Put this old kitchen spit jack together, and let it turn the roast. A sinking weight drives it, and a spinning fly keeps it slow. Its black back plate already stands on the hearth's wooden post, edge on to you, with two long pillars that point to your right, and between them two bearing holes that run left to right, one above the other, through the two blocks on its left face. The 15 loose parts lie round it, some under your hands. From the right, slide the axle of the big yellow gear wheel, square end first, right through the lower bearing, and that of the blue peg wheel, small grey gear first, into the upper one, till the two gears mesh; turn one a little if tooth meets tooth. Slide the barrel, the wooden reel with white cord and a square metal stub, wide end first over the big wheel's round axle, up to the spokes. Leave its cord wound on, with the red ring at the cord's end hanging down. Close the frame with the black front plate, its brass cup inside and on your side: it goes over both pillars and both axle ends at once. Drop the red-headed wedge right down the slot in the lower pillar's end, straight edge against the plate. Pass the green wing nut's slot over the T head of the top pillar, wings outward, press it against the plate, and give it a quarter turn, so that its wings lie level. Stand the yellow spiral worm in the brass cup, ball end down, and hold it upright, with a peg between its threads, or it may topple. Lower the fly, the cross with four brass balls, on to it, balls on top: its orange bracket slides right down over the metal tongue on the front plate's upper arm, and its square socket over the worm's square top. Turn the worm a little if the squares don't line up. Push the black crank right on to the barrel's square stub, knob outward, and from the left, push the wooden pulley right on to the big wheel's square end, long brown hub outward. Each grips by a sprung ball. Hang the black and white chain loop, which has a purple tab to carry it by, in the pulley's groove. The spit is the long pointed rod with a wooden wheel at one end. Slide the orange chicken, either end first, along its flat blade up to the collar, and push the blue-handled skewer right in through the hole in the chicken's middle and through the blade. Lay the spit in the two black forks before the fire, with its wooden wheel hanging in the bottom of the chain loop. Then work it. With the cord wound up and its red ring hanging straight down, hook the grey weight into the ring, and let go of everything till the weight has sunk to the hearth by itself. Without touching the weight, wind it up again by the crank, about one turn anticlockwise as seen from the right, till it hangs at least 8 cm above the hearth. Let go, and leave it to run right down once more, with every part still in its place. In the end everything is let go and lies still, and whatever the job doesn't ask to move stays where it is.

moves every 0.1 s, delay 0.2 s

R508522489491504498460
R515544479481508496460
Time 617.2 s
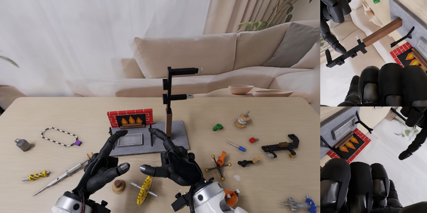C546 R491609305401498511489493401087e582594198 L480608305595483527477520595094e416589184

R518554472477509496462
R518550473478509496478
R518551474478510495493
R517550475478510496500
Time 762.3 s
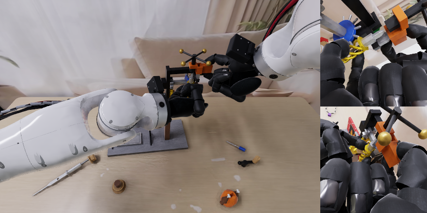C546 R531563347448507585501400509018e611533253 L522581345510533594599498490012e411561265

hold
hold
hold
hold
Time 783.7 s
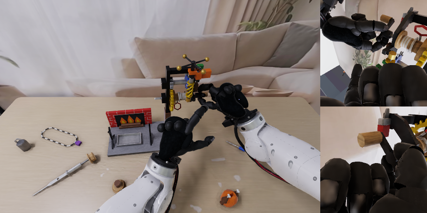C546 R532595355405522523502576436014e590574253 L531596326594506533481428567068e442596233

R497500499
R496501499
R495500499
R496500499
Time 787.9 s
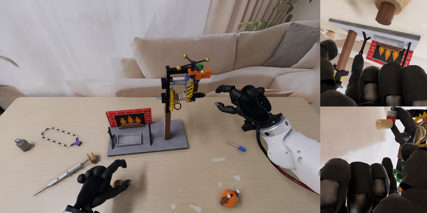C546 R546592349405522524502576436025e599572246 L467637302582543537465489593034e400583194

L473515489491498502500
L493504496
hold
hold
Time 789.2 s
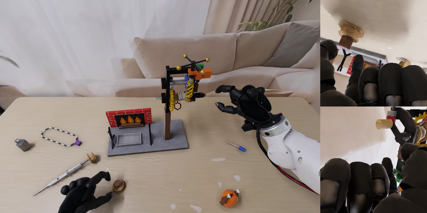C546 R546592349405522524502576436025e599572246 L458646298580550534460500592034e397580191

L504504503
L504503502
L504503502
L504504503500499501500
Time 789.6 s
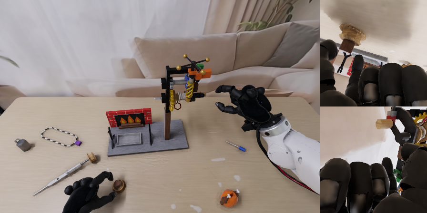C546 R546592349405522524502576436025e599572246 L459647298580549535460500592034e399582192

L503504503
L504504502
L505504502
L504503502
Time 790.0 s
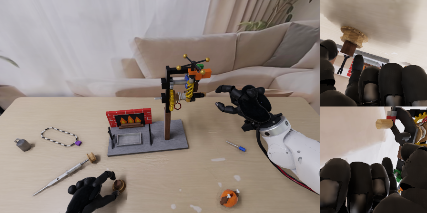C546 R546592349405522524502576436025e599572246 L461648299579550535459500591034e401583193

L504504502
L505505503
L504504502
L501502501
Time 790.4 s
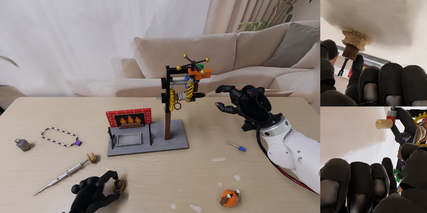C546 R546592349405522524502576436025e599572246 L463650300579550535459500591034e402585193

hold
hold
hold
L500500500500500500466
L500500500500500500466
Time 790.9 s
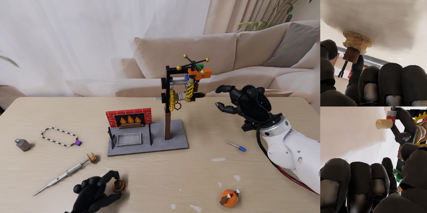C546 R546592349405522524502576436025e599572246 L463650300579550535459500591034e403585194

L499503499500500500488
L499502499500500500488
L499502499499499500488
L499502499
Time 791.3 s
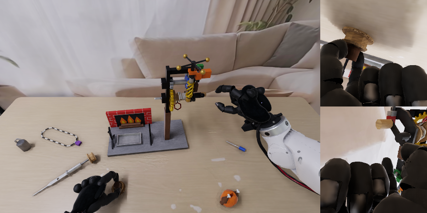C546 R546592349405522524502576436025e599572246 L463649301579549536460499591017e403585194

L499502499
L500502499
L500502499
L499502499
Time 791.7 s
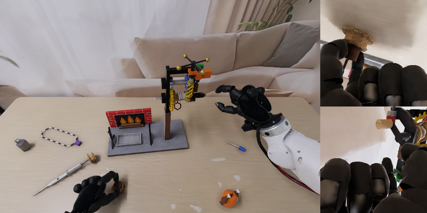C546 R546592349405522524502576436025e600571244 L463649301579549536459499591017e403585194

L499502499
L499502499
L499502499
R490497482502500495540 L499488499
R479493464503500490540 L500473499
R474489454504498489521 L503460510501499491490
R472487453504498489506 L506457519500498482490
R470490456504498488500 L506460528500497475490
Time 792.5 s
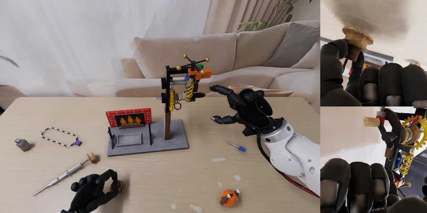C546 R540590338409533525511578439066e608568237 L464641302581546536458503591017e402584193

R466492457505498486500 L508463534500496470490
R460500470506498483500 L507466538500495470490
R454508480506498481500 L507466538500495470490
R454513496506499481500 L507466537499495470490
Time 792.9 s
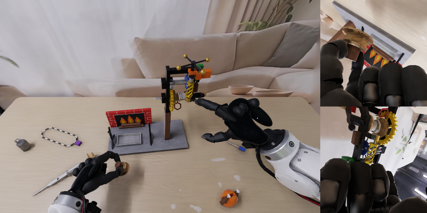C546 R527589323418551527530578445068e615562230 L468627314591511540459522588017e406587195

R454515505507499481500 L507466537499495470490
R473508506504499489500 L507466537500494470490
R491499501 L507466537500494469490
L508467536499495469490
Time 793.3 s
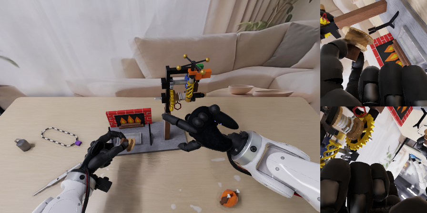C546 R510594323432567531549572452068e613563233 L471614328584471547467542585017e417594202

L507466536499495470490
L509466536500495470490
L511467535500495470490
L518478525500497481490
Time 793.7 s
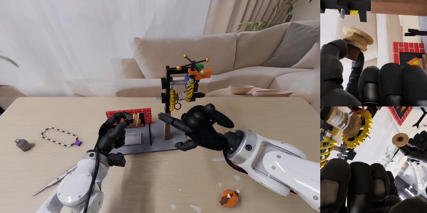C546 R510594323433567531550572452068e612564234 L475601343559439553484555582017e432598210

L524487515500498491490
L515496507500499496490
L505498502
L498500501
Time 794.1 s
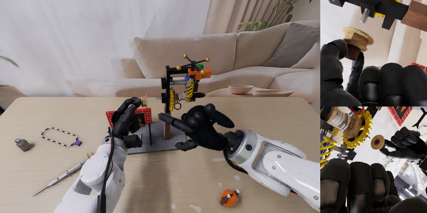C546 R510594323433567531550572451068e612564234 L483595350545429554492558581017e442599217

L498499500
L498498500
L498498501
hold
hold
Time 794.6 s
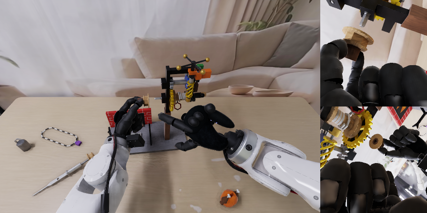C546 R510594323433567531550572451068e612563234 L483595350545429554492558581017e443599217

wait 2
L503499501501499500490
L506499502501498499490
L507501502
L508501501501499500490
L507500502
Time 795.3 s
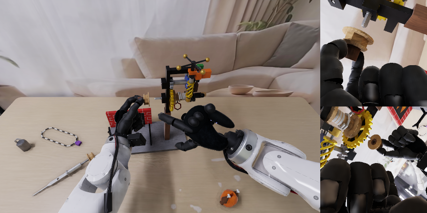C546 R510594323433567531550572451068e612563234 L484594351543428554491557582017e445599218

L507501501500499499490
L506501501
L507502501
L506501501
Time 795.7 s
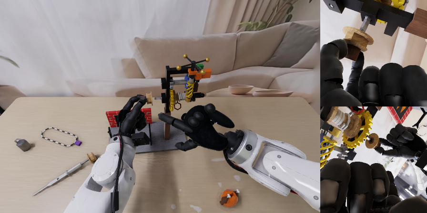C546 R510594323433567531550572451068e612563234 L486594351542427554490556583017e447599219

L505501500
L505501500
L505501500
L505501500
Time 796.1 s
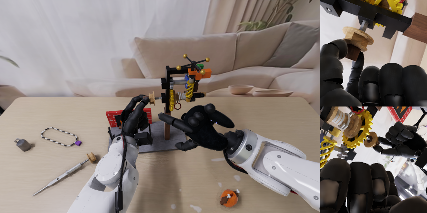C546 R510594323433567531550572451068e612563234 L488594351542427554490556583017e448599219

L505501500
L505501501
L505500501
L506500500
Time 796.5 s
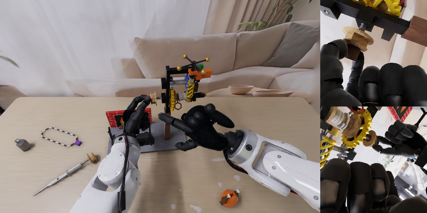C546 R510594323433567531550572451068e612563234 L489594351542427554490556582017e448599220

L506500500
L500500500
hold
hold
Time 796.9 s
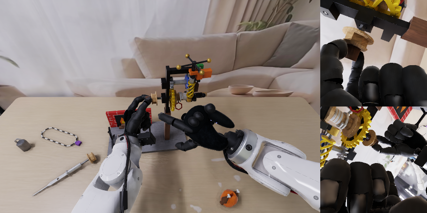C546 R510594323433567531550572451068e612563234 L489594352541427554490556582017e449599220

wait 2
L502500500
L502500499
L503500499
L504500500
L505500500
L506500500
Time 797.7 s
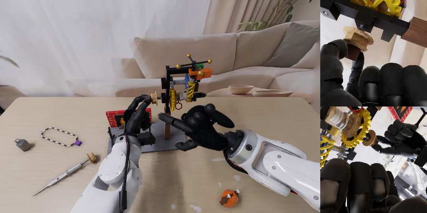C546 R510594323433567531550572451068e612563234 L489594352541427554490556582017e449599220

L507500500
L506500500
L504500500
L504500500
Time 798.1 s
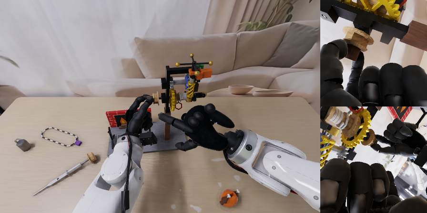C546 R510594323433567531550572451068e612563234 L491594352542427554490556582017e450598220

L505500500
L505500500
L505500500
L505500500
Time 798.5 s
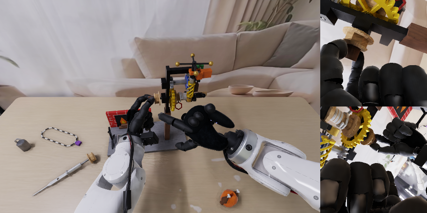C546 R510594323433567531550572451068e612563234 L492594352542427555490556582017e450598220

L505500500
L504500499
L503500499
L503500500
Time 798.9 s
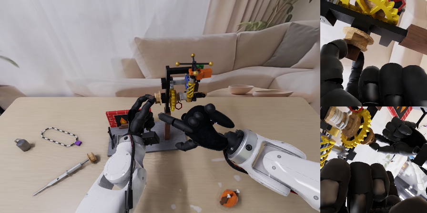C546 R510594323433567531550572451068e612563234 L492594352541427554490556582017e451598221

L503500500
hold
hold
hold
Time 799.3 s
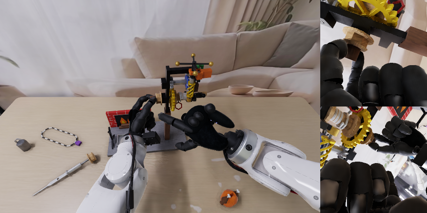C546 R510594323433567531550572451068e612563234 L493594352542427554490556582017e451598221

R523495511497503509460
R545491521493505517460
R559493528491507517462
R557492527491507518478
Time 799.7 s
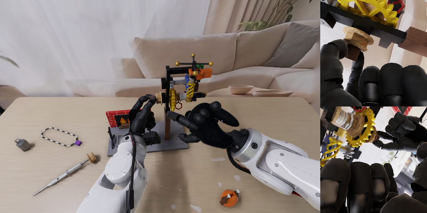C546 R521591328423557529535575444020e613563233 L493594352542427554490556582016e451598221

R555494529491507521500
R552497532490508523505
R536503535488509525505
R521508535488509526505
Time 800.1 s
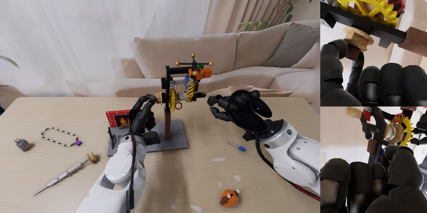C546 R540588338412537530508573433000e611565233 L493594352542427554490556582016e451598221

R503514534488508527505
R495516534488509527505
R482512522492506519505
R475506511496503510505
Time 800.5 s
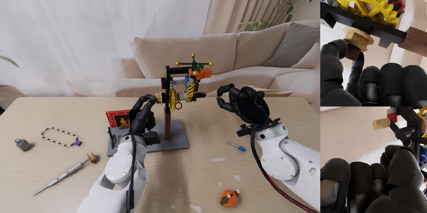C546 R544592352407506537472555422000e602574237 L493594352542427554490556582016e451598221

R485502505498501504505
R496500502499500501505
R502500501500501500505
R502500501500501500505
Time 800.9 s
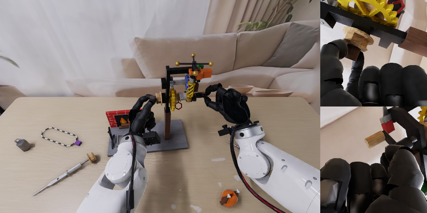C546 R537594355408500539466549420000e595579240 L493594352542427554490556582016e451598221

R501499500500500500505
R501500500500500500505
R501500500500500500505e497503498
R500500500500500500505
R498500500500500500505
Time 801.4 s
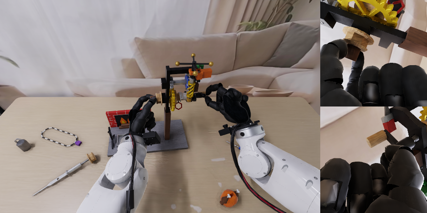C546 R537593355408500539466550420000e595579240 L493594352542427554490556582016e451598221

R495501499500500500505
R494501499500500500505
R493500499500500500505
R493501499500500500505
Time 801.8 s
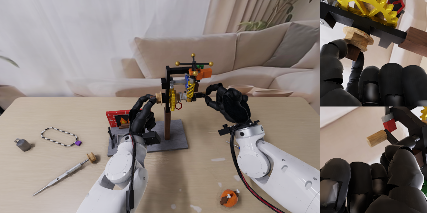C546 R537593355408500540465550420000e595580240 L493594352542427554490556582016e451598221

R493501498500499500505
R493501498500499499505
R494501498500500499505
R493501498500500500505
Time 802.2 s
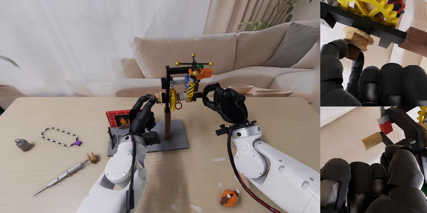C546 R535593355408500540465550420000e594580240 L493594352542427554490556582016e451598221

R492501498500499500505
R492501498500499500505
R493500499500500500505
R494500499500499500505
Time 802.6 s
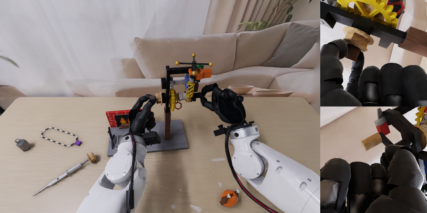C546 R533593355408500540465550421000e593581240 L493594352542427554490556582016e451598221

R494500498500499500505
R495500498500499500505
R495500498500499500505
R495500498500499500505
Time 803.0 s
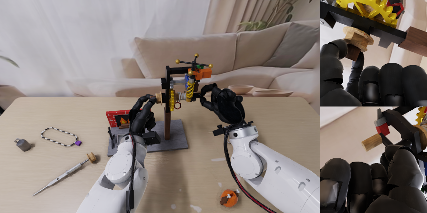C546 R533593355409500541465550421000e593581240 L493594352542427554490556582016e451598221

R495500498500499500505
R496500499500499500505
R496500499500499500505
R495500498500499500505
R494500498500499500505 L502500500
R493500498500499500505 L503500500
R493500498500499500505 L503500500
R492500498500499500505 L504500500
R492499498500498500505 L505500500
R491499498500498500505 L506500500
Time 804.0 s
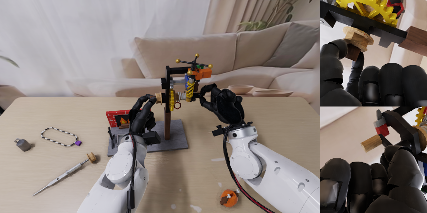C546 R533594355409500541464549421000e593581240 L493594352541427554490556582016e451598221

R500500500500500500505 L500500500500500500490
R500500500500500500505
R499500500500500500505
R499500500500500500505
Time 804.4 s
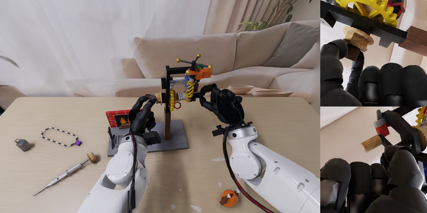C546 R533594355409500541464549421000e593581240 L493594352541427555489556582016e451598221

R498500500500500500505 L501500500500500500526
R498500500500500500505 L501500500500500500526
R499500499500499500505 L500500500500500500515
R500500499500499500505 L497501501
R500500500500500500505 L497500501
R500500500500500500505 L498500500
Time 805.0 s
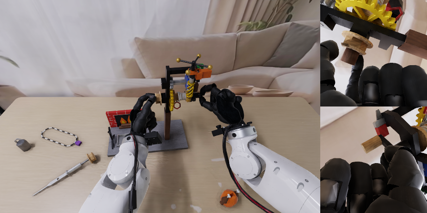C546 R532594355409499541464549421000e593581240 L494594352541427554490556583033e452598221

R500500500500500500505
R500500500500500500505
R500500500500500500505
R500500500500500500505
R500500500500500500505
R500500500500500500505 L496507495
R500500500500500500505 L493512492
R500500500500500500505 L493514491
R500500500500500500505 L497509495
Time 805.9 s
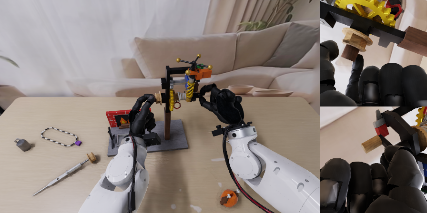C546 R532594355409500541464549421000e593581239 L492596350541427554489555583033e451598220

R500500500500500500505 L498508495
R500500500500500500505 L497507495
R500500500500500500505 L496508495
R500500500500500500505 L497506496
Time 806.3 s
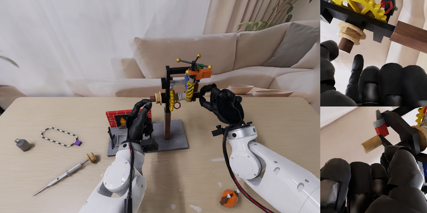C546 R532594355409500541464549421000e593581239 L490599348541427554489555583033e450599218

R500500500500500500505 L498506496
R500500500500500500505 L498507495
R500500500500500500505 L498507496
R500500500500500500505 L499505498
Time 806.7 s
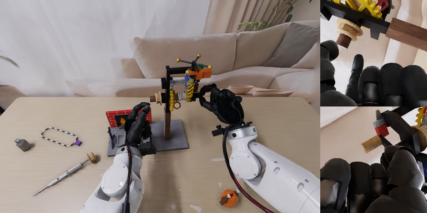C546 R532594355409500541464549421000e593581239 L489601346541427554489555583033e449599216

R500500500500500500505 L500502499
R500500500500500500505
R500500500500500500505
R500500500500500500505
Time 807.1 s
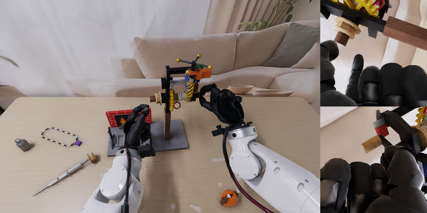C546 R532594355409500541464549421000e593581239 L489602346541427555489556582033e447599216

R500500500500500500505
R513500501500500500505 L485497500503505512491
R526500503500500500505 L470494499506510523491
R540501498500501499505 L460490501507511528500
R545500491500502499505 L463488501508511528500
R529500493500502500505 L463487501508511528500
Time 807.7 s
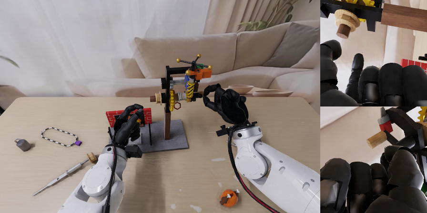C546 R540594354408500540465550420000e595580238 L479602345565439544486548587028e434598216

R509500498500501500505 L463489501507511528500
R501499500500500501505 L463490501508510528500
R502499500500500500505 L463492501508510528500
R503500501500501500505 L463497501508511528500
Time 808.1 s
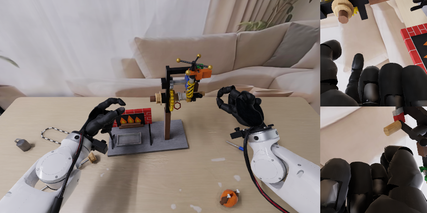C546 R546594352409500541465550421000e599578236 L465598345591467526484532594028e413592220

R503500501500501500505 L462500502508511528500
R502500501500500500505 L462509502507511528500
R502500500500500500505 L463514502506511528500
R502500500500500500505 L463522502506510528500
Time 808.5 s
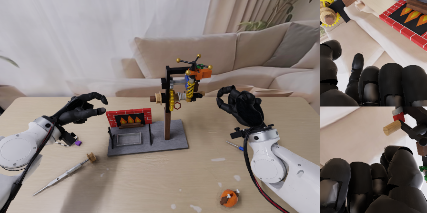C546 R547594352409500541465550421000e599578236 L450599344600505508492515598028e399582225

R501500501500500500505 L463525502507510527500
R500500500500500500505 L464534501506511527500
R500500500500500500505 L463539502506510527500
R500499500500500500505 L464542502507510527500
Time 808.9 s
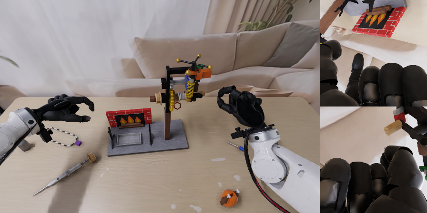C546 R547594353409500541464550421000e599578236 L435611344589545494504505600028e393575231

R500500500500500500505 L464542502507511527500
R499500500500500500505 L465542502506510526500
R500500500500500500505 L466541502506510526500
R500500500500500500505 L467542500506511526500
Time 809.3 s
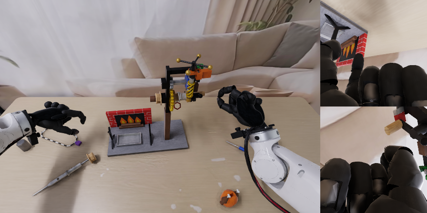C546 R547594353409500541464550421000e599578236 L419629344561578488519499598028e393571237

R500500500500500500505 L467542500507511526500
R500500500500500500505 L482525501504506515500
R500500500500500500505 L497507500500501503500
R500500500500500500505 L501499502
